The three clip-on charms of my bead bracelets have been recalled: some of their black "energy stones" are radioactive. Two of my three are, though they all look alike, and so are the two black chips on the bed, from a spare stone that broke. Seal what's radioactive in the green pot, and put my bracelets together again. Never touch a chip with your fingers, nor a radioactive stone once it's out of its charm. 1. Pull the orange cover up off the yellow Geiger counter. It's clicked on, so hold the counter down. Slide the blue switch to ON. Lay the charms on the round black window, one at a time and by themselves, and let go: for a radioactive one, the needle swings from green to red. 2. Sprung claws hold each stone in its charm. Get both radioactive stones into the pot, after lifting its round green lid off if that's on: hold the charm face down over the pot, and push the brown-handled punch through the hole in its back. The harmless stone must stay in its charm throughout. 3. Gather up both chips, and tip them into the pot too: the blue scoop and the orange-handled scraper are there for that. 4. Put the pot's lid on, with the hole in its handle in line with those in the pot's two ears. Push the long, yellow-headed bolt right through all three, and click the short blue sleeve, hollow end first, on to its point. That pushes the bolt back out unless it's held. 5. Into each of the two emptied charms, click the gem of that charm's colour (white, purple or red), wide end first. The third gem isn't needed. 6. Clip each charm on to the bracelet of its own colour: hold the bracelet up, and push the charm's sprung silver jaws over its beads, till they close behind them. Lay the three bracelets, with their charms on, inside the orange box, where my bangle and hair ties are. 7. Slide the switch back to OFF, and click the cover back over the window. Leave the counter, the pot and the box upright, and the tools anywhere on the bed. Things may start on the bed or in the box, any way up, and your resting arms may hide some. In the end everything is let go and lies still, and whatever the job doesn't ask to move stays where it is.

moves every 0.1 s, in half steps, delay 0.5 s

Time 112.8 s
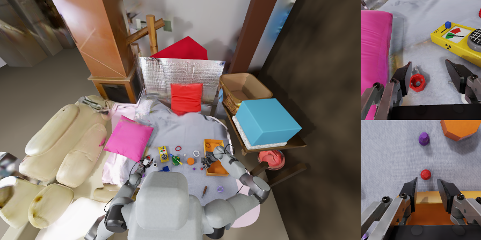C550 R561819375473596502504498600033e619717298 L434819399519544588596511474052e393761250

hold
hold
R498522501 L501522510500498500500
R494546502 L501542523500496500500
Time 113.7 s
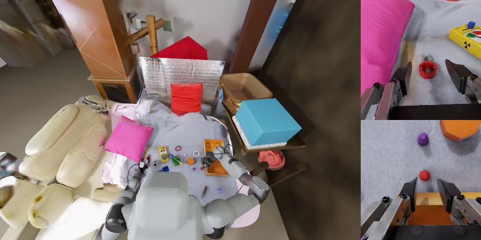C550 R560823376472596503503498600033e618718299 L428826400512540591599499488052e401765248

R502506499500500500467 L503506500500500500460
R502502499500500500477 L503502497500500500460
R503502500500500500484 L502502499500500500465
R503502500500500500484 L502502499500500500465
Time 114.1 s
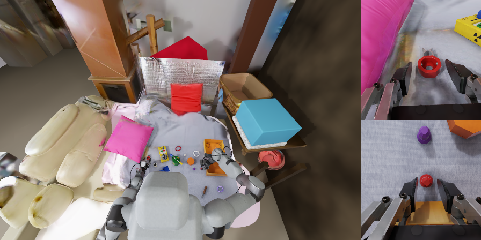C550 R559830375473596502503499600033e616722300 L428833404511541591599499489052e404767253

R502502499500500500484 L502502499500500500465
L503474497
L502446499
L533422499503508503490
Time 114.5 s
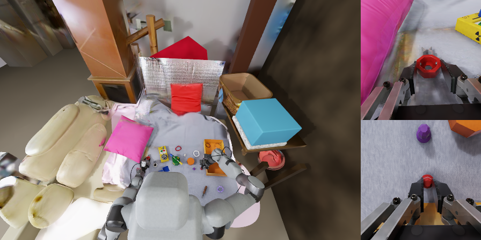C550 R559831376472596502503498600016e616722300 L428833404511541591599499489036e405768253

L564416496505514503490
L596426490507520505490
L609436487508524506490
L615446487508526506490
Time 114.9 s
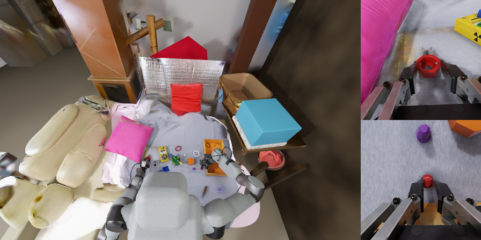C550 R559831376472596502503498600016e616722300 L429830404511541590599499489036e404767252

L616454486508526506490
R502474499 L619458486508526506490
R502446499 L622462486508526506490
R478424514507494499490 L623466488508528506490
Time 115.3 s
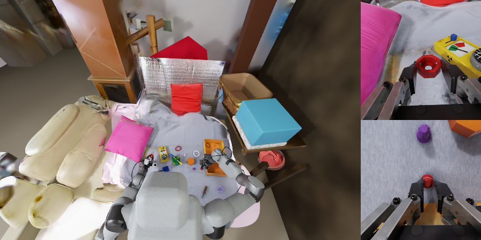C550 R559831376472596502503498600016e616722300 L445815402520538590597504476036e401766251

R448416528514488504490 L625470487508528506490
R425416529518484506490 L623476488509528508490
R426420531519484505490 L626480485508528506490
R421422533519480505490e493504511 L623490485508526506490
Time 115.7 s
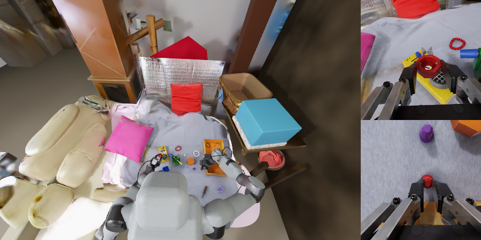C550 R560828374473596501503500600016e616721300 L467808400534535587591511460036e401766254

R415424535521480506490e489508517 L623496485508526506490
R408428533521480509490 L622508486506528508490
R412432532521480506490 L620514488508528509490
R421444533519482505490 L594526491505520506490
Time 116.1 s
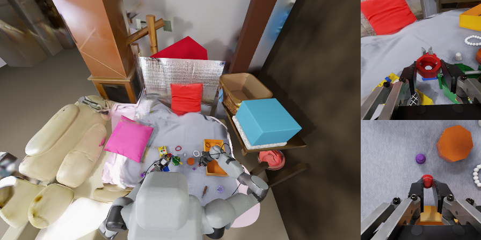C550 R548813378470595508494489599016e617718300 L492803397549532581580519444036e404768262

R429460528518484506490 L572538489504516505490
R462478517511490504490 L535530494503508503490
R487488506 L510514499
R498492507
